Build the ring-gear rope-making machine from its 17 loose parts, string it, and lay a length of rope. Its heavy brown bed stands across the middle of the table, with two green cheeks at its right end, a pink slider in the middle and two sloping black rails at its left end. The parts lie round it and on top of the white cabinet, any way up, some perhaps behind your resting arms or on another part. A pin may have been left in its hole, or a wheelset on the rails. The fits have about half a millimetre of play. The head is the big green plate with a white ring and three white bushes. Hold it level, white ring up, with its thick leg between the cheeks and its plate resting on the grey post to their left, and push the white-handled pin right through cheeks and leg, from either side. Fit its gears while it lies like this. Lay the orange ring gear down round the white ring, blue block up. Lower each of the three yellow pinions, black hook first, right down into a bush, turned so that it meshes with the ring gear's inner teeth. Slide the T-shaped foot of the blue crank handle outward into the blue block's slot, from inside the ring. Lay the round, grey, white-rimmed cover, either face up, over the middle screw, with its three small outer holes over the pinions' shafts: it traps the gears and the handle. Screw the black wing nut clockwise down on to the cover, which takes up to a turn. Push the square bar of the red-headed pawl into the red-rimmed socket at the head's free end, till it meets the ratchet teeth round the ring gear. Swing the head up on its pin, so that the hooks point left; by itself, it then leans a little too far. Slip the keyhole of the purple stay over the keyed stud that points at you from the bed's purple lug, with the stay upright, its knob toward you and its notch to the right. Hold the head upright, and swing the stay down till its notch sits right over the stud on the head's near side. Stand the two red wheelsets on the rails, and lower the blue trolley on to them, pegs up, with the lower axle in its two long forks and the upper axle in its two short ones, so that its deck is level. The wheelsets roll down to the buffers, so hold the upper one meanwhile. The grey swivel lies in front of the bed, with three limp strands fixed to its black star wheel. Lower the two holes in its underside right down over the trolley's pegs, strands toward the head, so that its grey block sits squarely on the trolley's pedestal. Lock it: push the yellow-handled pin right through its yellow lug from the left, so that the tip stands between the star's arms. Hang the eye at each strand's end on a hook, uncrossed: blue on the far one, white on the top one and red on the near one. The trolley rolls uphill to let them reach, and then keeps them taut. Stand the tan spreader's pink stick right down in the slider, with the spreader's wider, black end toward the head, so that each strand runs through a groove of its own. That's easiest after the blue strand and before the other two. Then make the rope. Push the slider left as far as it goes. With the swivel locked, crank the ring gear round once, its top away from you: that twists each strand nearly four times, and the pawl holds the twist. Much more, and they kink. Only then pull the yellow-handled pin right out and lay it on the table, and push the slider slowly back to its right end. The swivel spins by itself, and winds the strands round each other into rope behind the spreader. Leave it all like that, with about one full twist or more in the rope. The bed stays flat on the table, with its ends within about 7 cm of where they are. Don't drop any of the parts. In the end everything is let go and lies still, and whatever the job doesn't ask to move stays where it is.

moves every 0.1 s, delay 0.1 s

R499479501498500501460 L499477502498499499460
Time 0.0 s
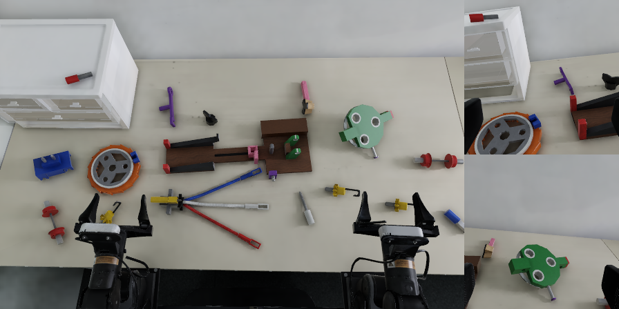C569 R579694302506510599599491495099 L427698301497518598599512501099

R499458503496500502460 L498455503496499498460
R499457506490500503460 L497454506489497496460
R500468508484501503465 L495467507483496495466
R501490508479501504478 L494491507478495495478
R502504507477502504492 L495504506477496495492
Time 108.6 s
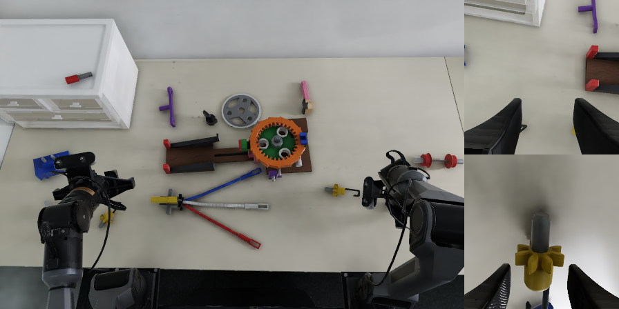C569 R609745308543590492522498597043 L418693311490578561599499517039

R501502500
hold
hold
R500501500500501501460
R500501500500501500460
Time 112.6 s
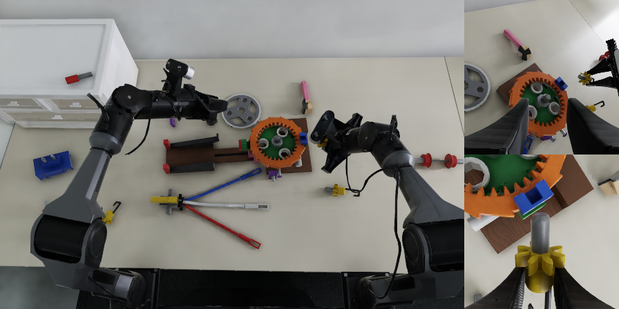C569 R553721343476591533553484583021 L487678352576555534563452439028

R462457521512500515490 L543493507503512487500
R462456519512500515490 L543493506503512487500
R463455518512501515490 L543493506503512487500
R463453516512501516490 L530494503502508491500
R464451515512501516490 L517495499501505494500
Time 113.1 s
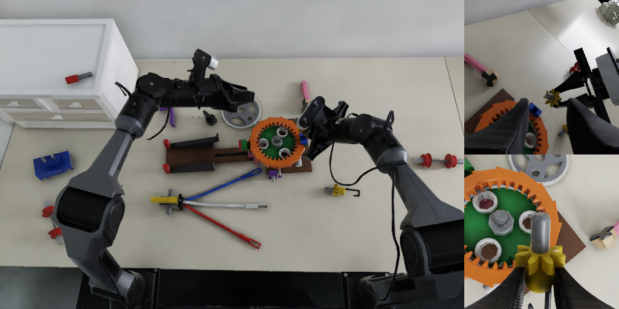C569 R539710349460582541557487581021 L503677356587541525546447429028

R466452513511500515490 L508497497500503497500
R475460511509500511490 L505497497499502498500
R480463509508500510490 L505498497499502498500
R482465507508500509490 L505499497499502498500
R483466506508500508490 L504499497
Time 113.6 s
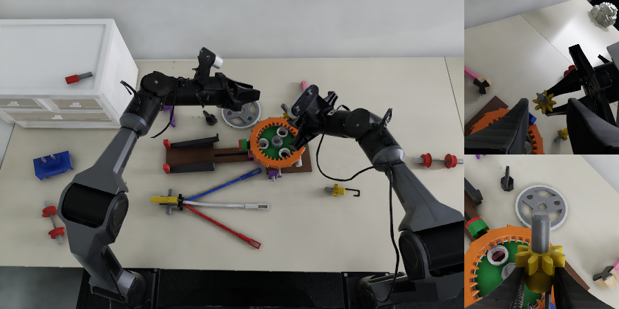C569 R529700353449572547560491579021 L505676356589539524543446427028

R484468506508500507490 L502499498
R487469505508500506490 L501499499
R489471505507500506490
R490472504507500506490
R490472504507499505490
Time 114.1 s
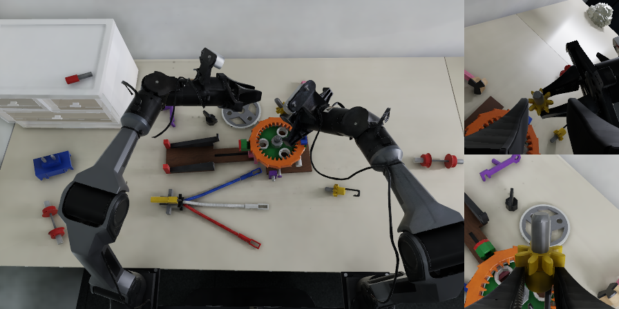C569 R524696354445567549562493579021 L506676356590538523541445427028

R490473504507499505490
R491473504507499505490
R493476503506500504490
R495478503506500503490
R496479503506500502490
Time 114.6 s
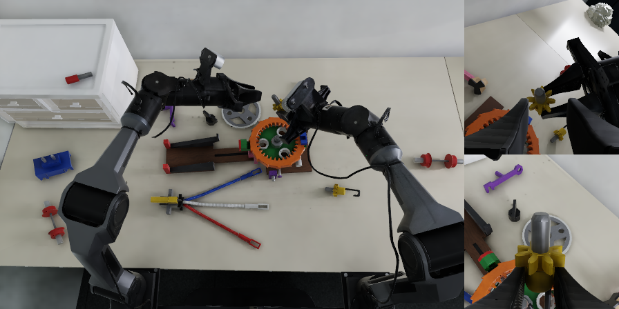C569 R522693354442565550562494579021 L506676356590538523541446427028

R497480503506500502490
R497480503505500502490
R497480503505500502490
R497483502504500502490
R498490501503500501490
R499496500
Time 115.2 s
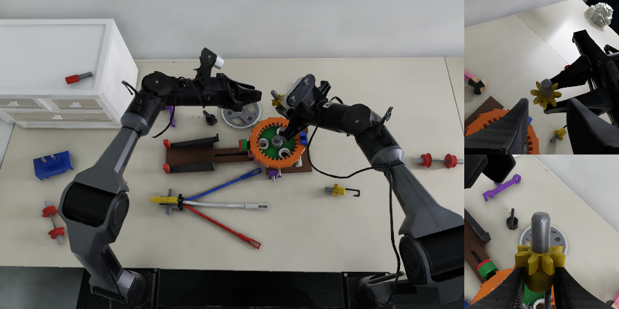C569 R521689355441562552562492578021 L506676356590538523541446427028

hold
hold
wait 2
L509503503
L516505504
L518506505500500501500
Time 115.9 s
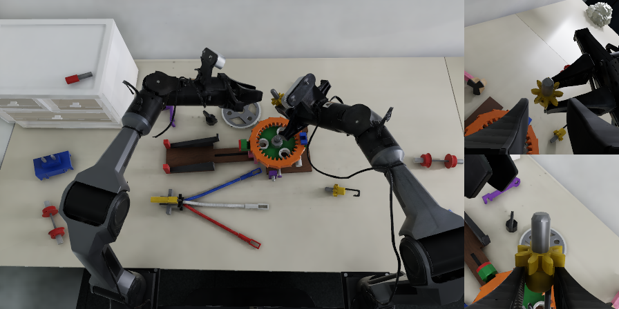C569 R521688355441561553562491578021 L507676356590538522540446427028

L516506506
L513504507
L510505507
L508505506
L506505505
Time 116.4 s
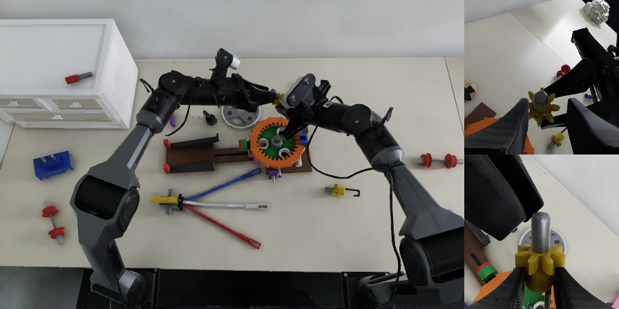C569 R521688355441561553562491578021 L514678356590538520539445426028

L505504505
L505504506
L506504506
L503503505
L501503504
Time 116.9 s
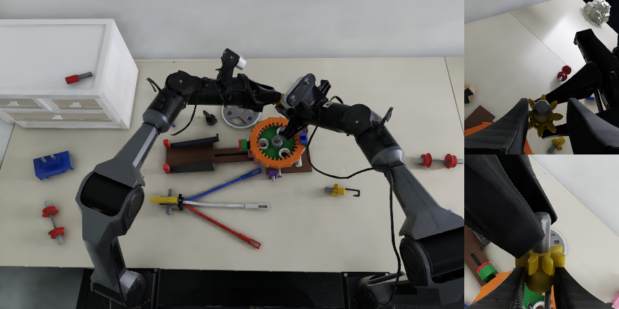C569 R521688355441561553562491578021 L517679357590538520539445426028

L499502503
L498501503
L498501503
L499501503
L499501503
L499501502
hold
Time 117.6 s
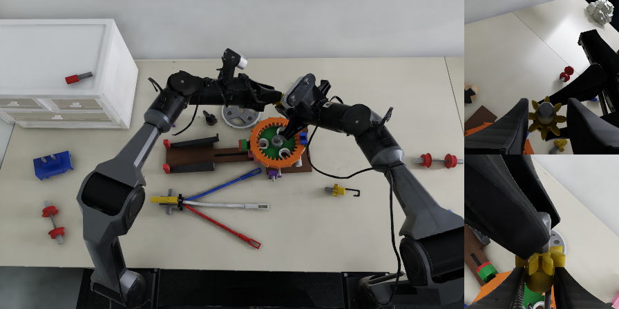C569 R521688355441561553562491578021 L517680358590539521541446426028

hold
L500500500500500500472
L500500500500500500472
L500500500500500500487
L500500499500500500489
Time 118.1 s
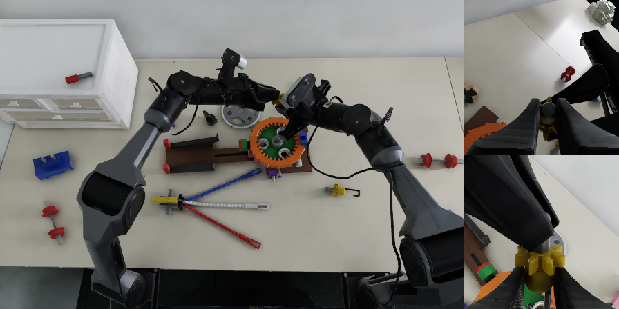C569 R521688355441561553562491578021 L517680358590539522541446427012

L500500499500500500489
L500500500500500500489
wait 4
R500500500500500500514
R500500500500500500514
R500500500500500500511
hold
hold
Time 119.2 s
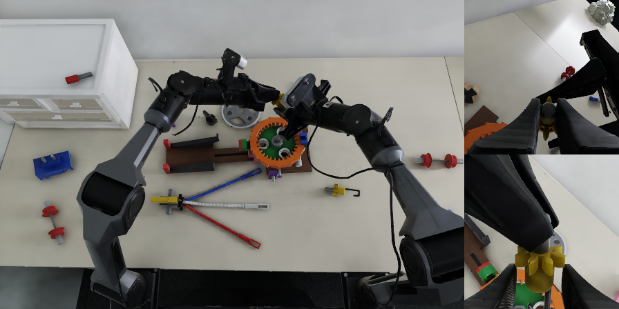C569 R521688355441561553562491578034 L517680358590539522541446426012

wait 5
R508493494 L500508496504504505490
R515487487 L500517493509507510490
R521498482494502503500 L499523491512510514490
R524510481488504506500 L498528489513511516490
R522528483483506508500 L497529489512512516490
R519537484480506511500 L496529489512513516490
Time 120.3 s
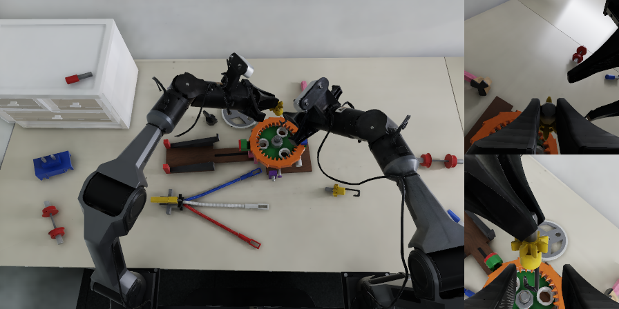C569 R527687350441562552564498576034 L516686356585549519540462417012

R516537485480507512500 L495528489512513515490
R514535485481508513500 L495528489511514515490
R512534485481508513500 L494527489511514515490
R510533484481508514500 L493527489511514515490
R507530483481507515500 L492527490510514515490
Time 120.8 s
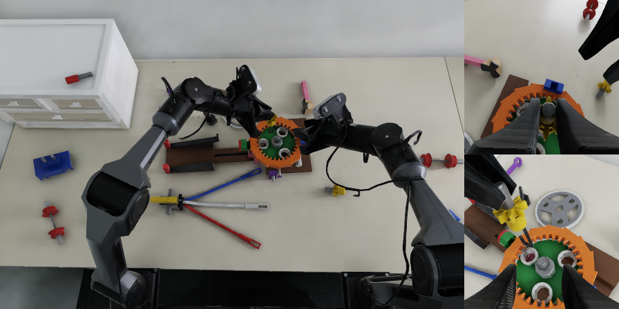C569 R533700344437563545572527564034 L514696353577562515531485406012

R505527482482507516500 L492528490509514515490
R501523481482507517500 L494530492506510510490
R499520482484506516500 L497530494503507506490
R498514487488504512500 L499524496500504503490
R496510487489503512500 L500514499
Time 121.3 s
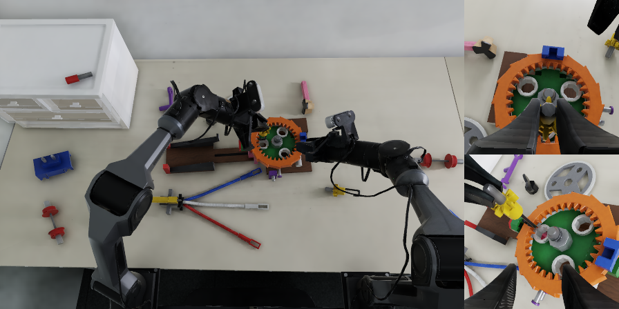C569 R535709337429559540571554546034 L512706350569572511518498402012

R495508487490502512500 L500506500
R494508487490502512500 L501502499
R495507489492501509500
R495506491492501509500
R496505491492501509500
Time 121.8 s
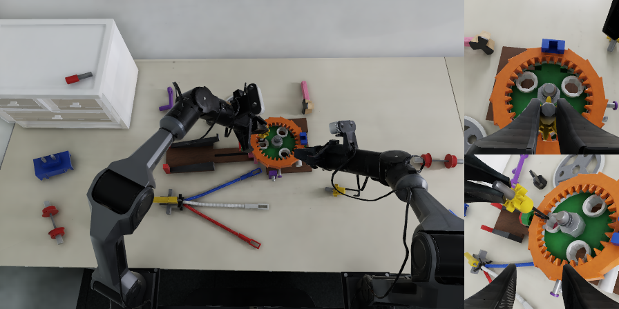C569 R534711333424554537565567536034 L512708350568572511517499401012

R496505490492502510500
R495504489491502511500
R496504491493501509500
R497502494495500507500
R498502497497499504500
